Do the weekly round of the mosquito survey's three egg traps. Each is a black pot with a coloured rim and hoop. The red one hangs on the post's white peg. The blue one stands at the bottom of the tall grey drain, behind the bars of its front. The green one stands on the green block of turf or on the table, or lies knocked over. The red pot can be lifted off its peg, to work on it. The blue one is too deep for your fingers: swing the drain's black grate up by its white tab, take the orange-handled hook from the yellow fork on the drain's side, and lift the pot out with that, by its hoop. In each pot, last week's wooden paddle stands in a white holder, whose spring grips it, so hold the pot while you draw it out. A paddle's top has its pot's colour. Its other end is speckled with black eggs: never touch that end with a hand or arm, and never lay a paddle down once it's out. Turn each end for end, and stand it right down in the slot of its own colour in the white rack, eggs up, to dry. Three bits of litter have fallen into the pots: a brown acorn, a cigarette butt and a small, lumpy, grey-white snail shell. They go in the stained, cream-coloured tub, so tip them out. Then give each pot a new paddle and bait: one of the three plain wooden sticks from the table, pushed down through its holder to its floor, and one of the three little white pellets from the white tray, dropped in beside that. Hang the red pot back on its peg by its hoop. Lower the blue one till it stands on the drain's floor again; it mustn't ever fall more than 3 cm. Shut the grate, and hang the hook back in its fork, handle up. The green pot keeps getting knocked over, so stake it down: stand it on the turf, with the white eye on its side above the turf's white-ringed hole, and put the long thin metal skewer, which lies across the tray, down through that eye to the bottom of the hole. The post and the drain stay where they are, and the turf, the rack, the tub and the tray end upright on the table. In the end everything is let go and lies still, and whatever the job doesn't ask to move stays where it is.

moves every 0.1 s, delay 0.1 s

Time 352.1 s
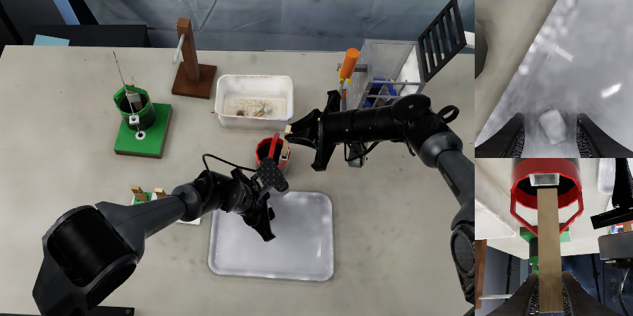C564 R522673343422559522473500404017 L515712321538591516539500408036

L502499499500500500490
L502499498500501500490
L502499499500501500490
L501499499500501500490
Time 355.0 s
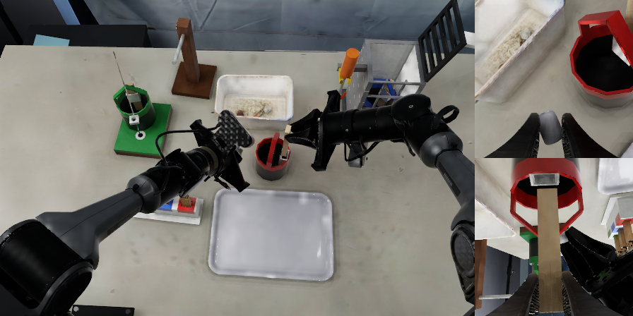C564 R522673343422559522473500404017 L498686351539569562559533426017

L495466517514506487500
L500476509508508489500
L502482503505509491500
L503488500502508492500
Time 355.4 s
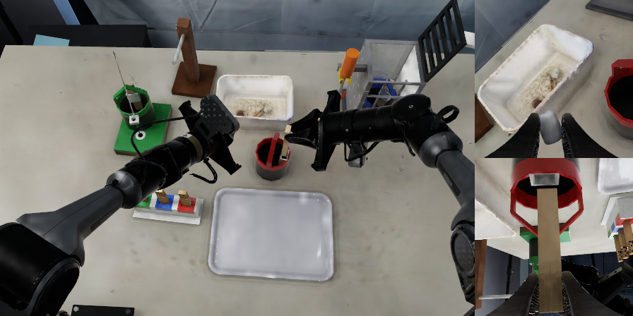C564 R522673343422559522473500404017 L497678356549556566558535427017

L503490499501507493500
L502493499500506494500
L502495498500506494500
L502497498499508494500
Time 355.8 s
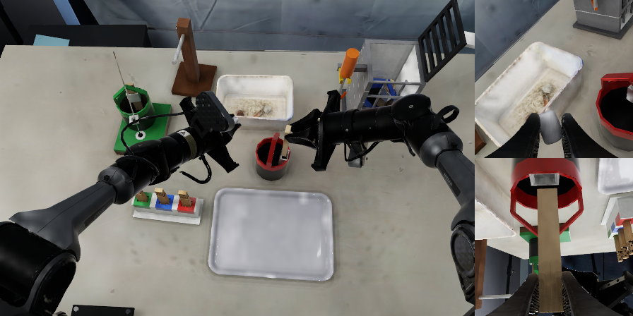C564 R522673343422559522473500404017 L499675355560551562554531422017

L503500497498509494500
L504506493494512494500
L506508489492515493500
L504512483487518492500
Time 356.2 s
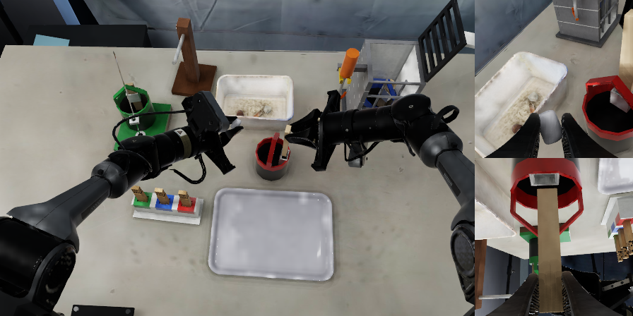C564 R522673343422559522473500404017 L501676353571549551545524414017

L501516477483521492500
L498516477484518494500
L496514480486514496500
L496508488491507498500
